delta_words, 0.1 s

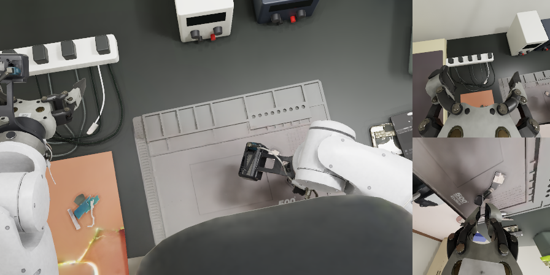R 187 1033 105, 0 100 -1, 26 1 96, 9. L -264 798 230, -3 57 82, 100 1 3, 121. Camera 1078, 0 99 17, 100 0 0

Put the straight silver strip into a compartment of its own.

R down 10 tipaway 0 open 1
